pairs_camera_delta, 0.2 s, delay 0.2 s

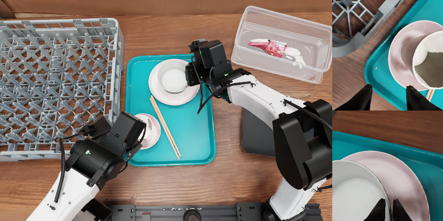R 78 -142 801, -38 -29 88, 91 -28 30, 6. L -117 101 666, -1 1 100, 72 -70 2, 32. Camera 788, -2 -33 -94

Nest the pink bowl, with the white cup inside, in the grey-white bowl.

R: position x=+2 y=+1 z=+8 rotation rx=+0.7 ry=+0.7 rz=+0.8 grip=-6 | L: position x=-1 y=+0 z=+13 rotation rx=+1.1 ry=+0.2 rz=+0.5 grip=-5
